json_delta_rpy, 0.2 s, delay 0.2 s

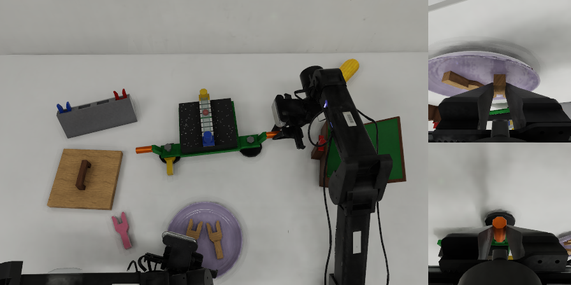R 440 -175 68, -8 53 -84, -100 -9 4, 18. L 130 64 32, 62 -14 -77, 24 97 2, 16. Camera -18 -20 885, 47 2 -88, 1 -100 -2

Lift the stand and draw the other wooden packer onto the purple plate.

{"right": {"grip": 0.00}, "left": {"position": {"x": 0.8, "y": -0.2, "z": -1.4}, "rotation": {"roll": 0.0, "pitch": -0.2, "yaw": -0.1}, "grip": 0.43}}
